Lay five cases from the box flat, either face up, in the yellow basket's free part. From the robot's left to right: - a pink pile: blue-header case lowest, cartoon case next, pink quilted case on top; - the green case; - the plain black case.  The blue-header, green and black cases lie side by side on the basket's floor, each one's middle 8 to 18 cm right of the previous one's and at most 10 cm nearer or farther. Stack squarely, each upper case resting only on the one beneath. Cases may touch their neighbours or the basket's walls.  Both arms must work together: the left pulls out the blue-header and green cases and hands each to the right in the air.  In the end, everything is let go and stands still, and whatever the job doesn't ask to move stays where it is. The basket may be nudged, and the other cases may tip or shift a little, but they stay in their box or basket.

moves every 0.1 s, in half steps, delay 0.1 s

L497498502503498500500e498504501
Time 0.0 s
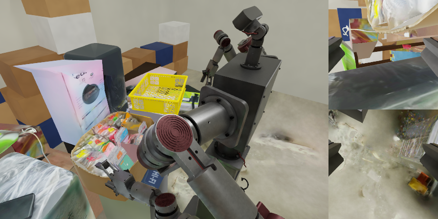C534 R570666559475595517494481598082e629622574 L433665373426538556530593477082e542615280

R496496501 L488488507507496500500e494512502
R496496501 L474478512513492501500e489528505
L464470519524486499500e482544513
L456464525530482498500e476558518
L450464529533480498500e467570526
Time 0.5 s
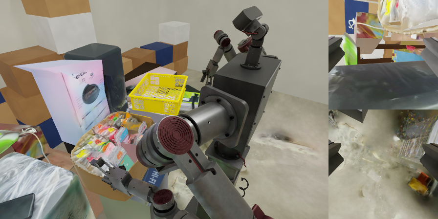C534 R570666559475595517494481598082e629622574 L426660376421530554533594495082e538624283

L447468536540476490500e459580535
L447474543541478488500e451586545
L454486556546480481500e443588554
L461496568542482477500e434586566
L474506586539488472500e425584577
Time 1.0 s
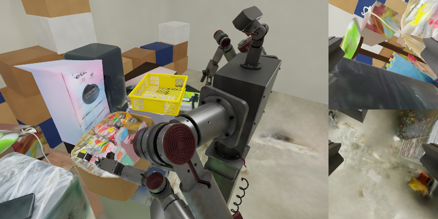C534 R570666559475595517494481598082e629622574 L413657388415524547543582537082e526644296

L490512609536494468500e419576589
L507514628530500466500e413568598
L525512646524508465500e406556608
L545506656516516468500e404540612
L565502656506522471500e402526616
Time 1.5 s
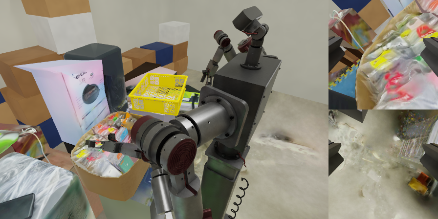C534 R570666559475595517494481598082e629622574 L418663422426538556567553552082e504659321

L580494650498526474500e403510621
L586486635491530481500e404494620
L588482614483532490500e409478616
L585482589476532498500e414464613
L573478563472530506500e419452606
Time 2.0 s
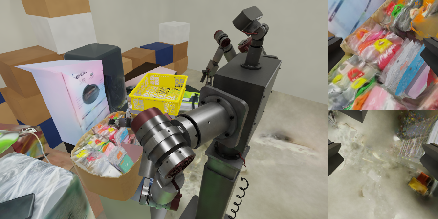C534 R570666559475595517494481598082e629622574 L441662454451556566586544526082e481657350

L557478537467528512500e426442599
L537476517466524518500e435436590
L520472500467518522500e443432579
L502470486468514524500e452432570
L489468478469510525500e461434558
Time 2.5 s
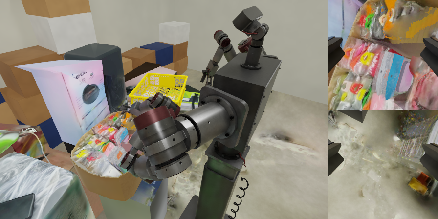C534 R570666559475595517494481598082e629622574 L451657458454569556580559493082e466642372

L481468474473506524500e468438548
L478466474477504522500e476446538
L478470474480502520500e481456529
L480478480486500515500e486468518
L488488487491500509500e491482509
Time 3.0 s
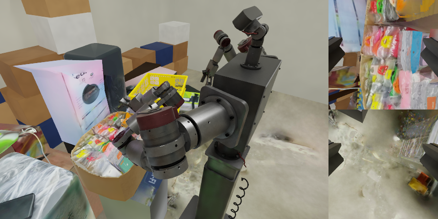C534 R570666559475595517494481598082e629622574 L447650452443569544568570478082e460630382

L494496492e496494501
L496500495
L496502495
L496504495
L499504496
L499504496
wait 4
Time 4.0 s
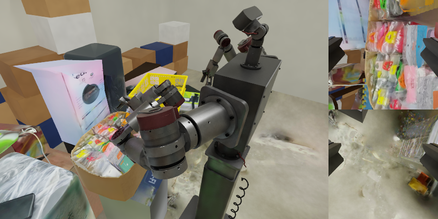C534 R570666559475595517494481598082e629622574 L446649451442569543567570477082e458626384

hold
L503496508503502500500e497496500
L515486524507506502500e491484504
L531476542512510506500e484466512
L546472556516516508500e475448516
L554480557514520509500e470436517
L553496548510520507500e470424517
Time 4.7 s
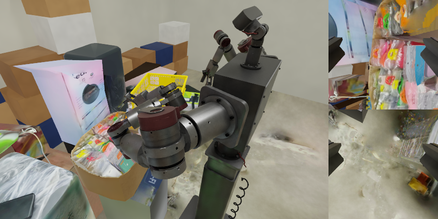C534 R570666559475595517494481598082e629622574 L456645462444562556562576478082e455617386

L545518531504516505500e469416515
L526540508498510504500e472412513
L502556486494504502500e475412506
L474568464489496498500e477414502
L452568448486486498500e482420499
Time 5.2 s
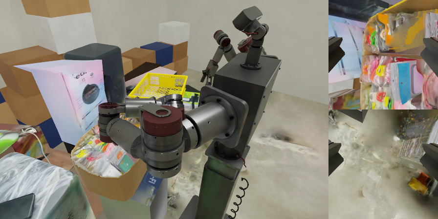C534 R570666559475595517494481598082e629622574 L461658462448563558561574473082e449598389

L441560439486482498500e489428498
L441548439489480498500e491440494
L448532449493482498500e494456495
L466516468497490500500e495474496
L486504488e499490498
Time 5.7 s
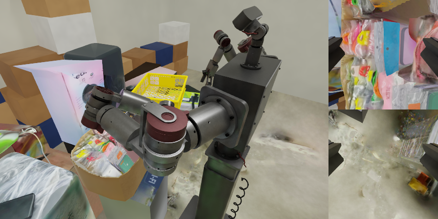C534 R570666559475595517494481598082e629622574 L449670448442569544567571476082e446584388

hold
hold
hold
hold
L494510505500502500460
L489518508500504500460
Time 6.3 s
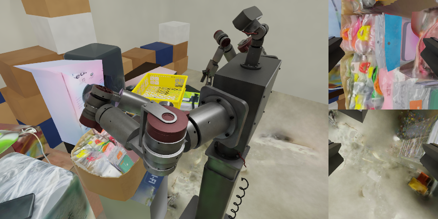C534 R570666559475595517494481598082e629622575 L448670448442569544566571476072e445584388

L486520508500502500460
Re517474513 L486524505499500498460
Re521470515 L486526505500500500472e489532488
R502496506 L487526502500500500486e489536488
L493520498
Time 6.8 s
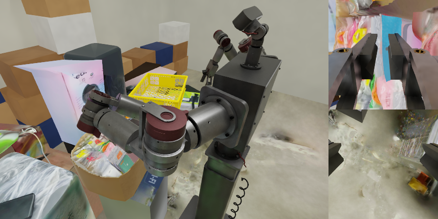C534 R570666560474595518494480598082e631619576 L445676450443569545566571475011e443588386

R500502497 L493516500
L492520503
Re514478509 L494520502
Re514478509 L496514501e497524492
L502510499e498524494
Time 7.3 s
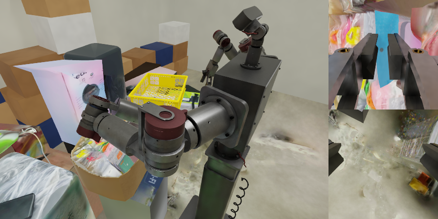C534 R570666559475595517494481598082e632617577 L443680451443569545566571475011e442591384

L506510495
L511506495494500485500
L514500495488500469500
L511496495486498463500
L508494497487498462500
